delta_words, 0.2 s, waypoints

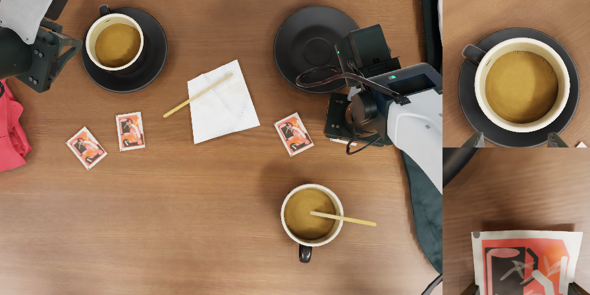R 171 705 103, 0 100 0, 98 0 -19, 44. L -253 536 205, 33 82 46, 83 -2 -55, 33. Camera 718, -6 99 10, 100 6 0

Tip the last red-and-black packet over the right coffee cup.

R right 2 up 2 near 2 tipaway 0 close 16 L tipaway 0 open 1
